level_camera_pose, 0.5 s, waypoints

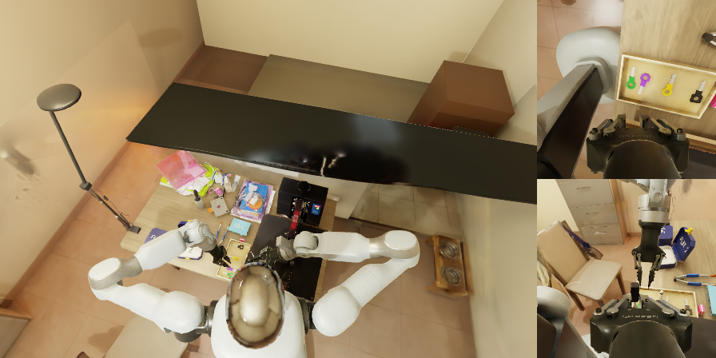R -66 1204 357, -78 62 -5, 6 16 98, 14. L -186 1335 383, 41 88 -23, 15 18 97, 23. Camera 1455, 1 83 56, 100 -1 0
R483801339422562495506516598014 L454834346541588477515518597023

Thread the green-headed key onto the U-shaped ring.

R483801339422562495506516598000 L449840344530594485521509597023
